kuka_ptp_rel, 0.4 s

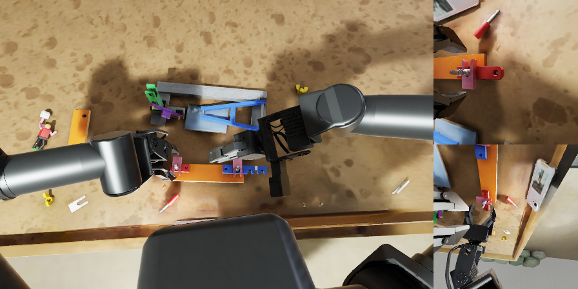R joints 66 -126 -47 -124 19 -21 7, 315 -24 221, 0 79 -61, -8 61 79, 24. L joints -81 47 -102 -126 -142 -59 35, 343 110 77, -3 -25 -97, 99 -15 0, 66. Camera 146 -2 848, 30 -4 -95, -11 -99 0

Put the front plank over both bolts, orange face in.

R: GRIP(25.7)
L: PTP_REL {A1 -1.54, A2 6.94, A3 6.05, A4 -1.63, A5 8.79, A6 -7.79, A7 -2.38}
L: GRIP(79.7)
